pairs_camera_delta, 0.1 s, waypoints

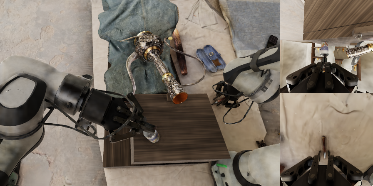R 374 39 964, -27 44 86, 44 85 -30, 28. L 24 88 496, 91 39 14, 31 -86 40, 6. Camera 885, 9 -37 -92

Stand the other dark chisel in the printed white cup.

R: position x=+0 y=+0 z=+0 rotation rx=-0.3 ry=-0.1 rz=+0.5 grip=+1 | L: position x=+2 y=-2 z=+4 rotation rx=-1.8 ry=+2.5 rz=-1.0 grip=-6
